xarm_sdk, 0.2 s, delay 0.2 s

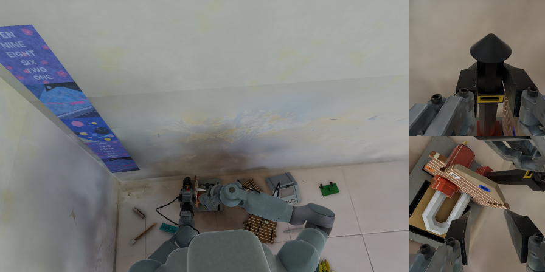R 377 30 212, 32 39 -86, 73 49 49, 36. L 424 103 230, 95 -5 -29, -6 -100 -1, 22. Camera 64 36 1572, 41 -3 -91, -8 -100 -1
right.set_servo_cartesian([377.2, 29.5, 211.5, 150.6, -7.4, 128.1])
right.set_gripper_position(298)
left.set_servo_cartesian([423.6, 103.1, 230.3, -178.8, -72.9, -4.5])
left.set_gripper_position(184)

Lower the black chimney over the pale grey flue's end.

right.set_servo_cartesian([377.3, 29.3, 211.5, 150.6, -7.5, 128.0])
right.set_gripper_position(303)
left.set_servo_cartesian([424.0, 101.5, 217.8, -179.0, -72.9, -4.3])
left.set_gripper_position(0)
